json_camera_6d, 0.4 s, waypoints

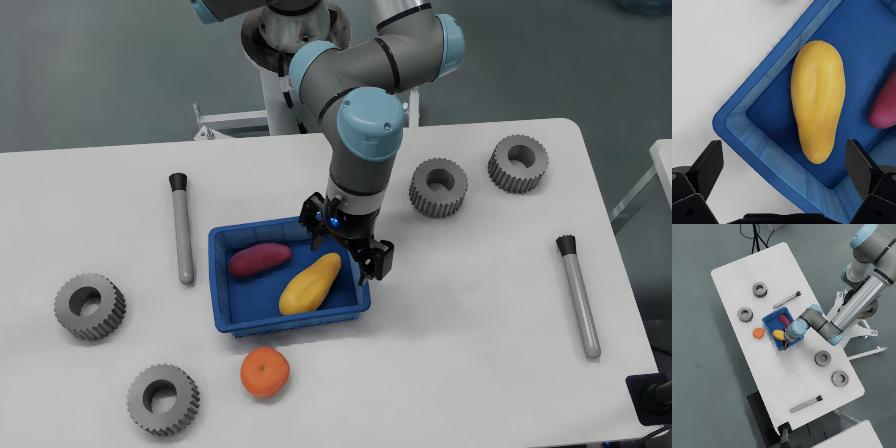R 5 61 921, -12 60 79, -78 -55 31, 89. Camera 966, 1 -45 -89
{"arm": {"position": [0.005, 0.061, 0.921], "rotation": [-0.619, 0.577, -0.533, -0.777, -0.550, 0.307], "gripper": 0.089}}

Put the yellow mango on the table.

{"arm": {"position": [-0.031, 0.065, 0.946], "rotation": [-0.598, 0.585, -0.548, -0.788, -0.552, 0.271], "gripper": 0.089}}
